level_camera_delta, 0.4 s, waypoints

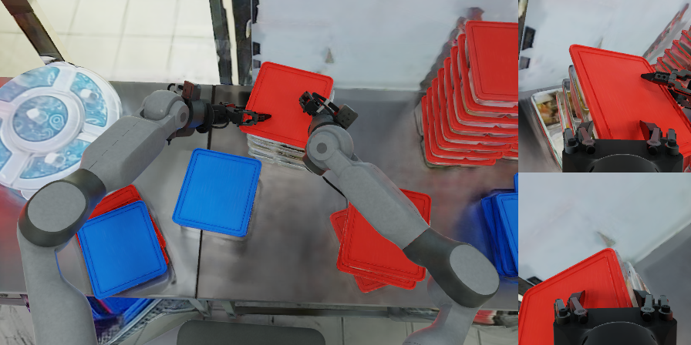R 155 1028 669, 1 61 79, 80 47 -38, 70. L 2 1028 631, 74 55 37, 65 -49 -58, 70. Camera 1261, 0 91 41, 100 0 0

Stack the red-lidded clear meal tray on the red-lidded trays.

R483475492500497500484 L515477491500502500483
